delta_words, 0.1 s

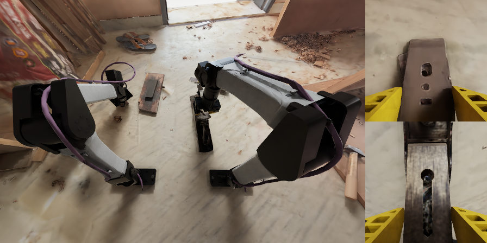R 106 456 244, -1 100 -5, 99 2 12, 55. L -382 531 385, -48 77 41, 66 1 75, 59. Camera 570, 0 92 39, 100 0 0

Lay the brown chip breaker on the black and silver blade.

R tipaway 0 close 40 L up 8 tipaway 0 close 40
